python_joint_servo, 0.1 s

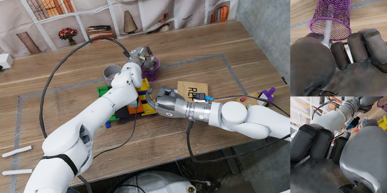R joints -52 -74 -35 -133 -130 -1 -3, 501 -87 202, 99 3 -14, 1 -99 -10, 34, tips -36 -147 228, -31 -188 228, -10 -145 131, 11 -149 125, 27 -153 115. L joints -2 8 78 -58 -1 28 7, 724 -140 114, 17 -59 -79, 98 21 6, 13, tips -24 153 231, -25 175 231, -4 146 139, 19 148 135, 33 153 123. Camera 48 86 875, 53 -15 -83, -27 -96 0
right.servo_j([-0.900, -1.297, -0.619, -2.314, -2.277, -0.011, -0.044])
right.gripper.move(0.034)
right.move_thumb(-0.036, -0.147, 0.228)
right.move_index(-0.031, -0.188, 0.228)
right.move_middle(-0.010, -0.145, 0.131)
right.move_ring(0.011, -0.149, 0.125)
right.move_little(0.027, -0.153, 0.115)
left.servo_j([-0.031, 0.143, 1.356, -1.009, -0.017, 0.481, 0.121])
left.gripper.move(0.013)
left.move_thumb(-0.024, 0.153, 0.231)
left.move_index(-0.025, 0.175, 0.231)
left.move_middle(-0.004, 0.146, 0.139)
left.move_ring(0.019, 0.148, 0.135)
left.move_little(0.033, 0.153, 0.123)

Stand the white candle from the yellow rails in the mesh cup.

right.gripper.move(0.036)
left.servo_j([-0.022, 0.124, 1.359, -0.961, -0.014, 0.448, 0.134])
left.gripper.move(0.000)
